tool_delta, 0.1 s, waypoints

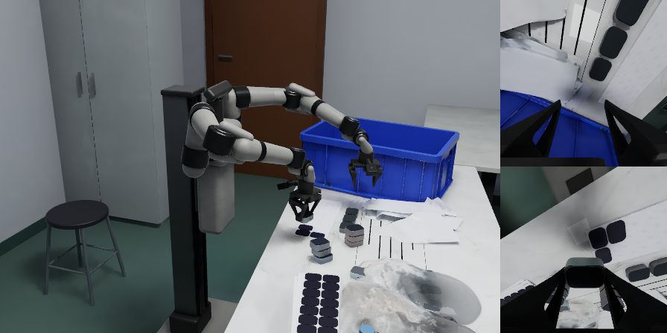R 188 777 1634, -1 100 1, 65 0 76, 58. L 438 750 1858, 0 100 0, -100 0 -3, 71. Base. Camera 871, 0 34 94, 100 0 0

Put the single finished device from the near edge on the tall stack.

R460475488500499514459 L500500500500500500501 B500500500
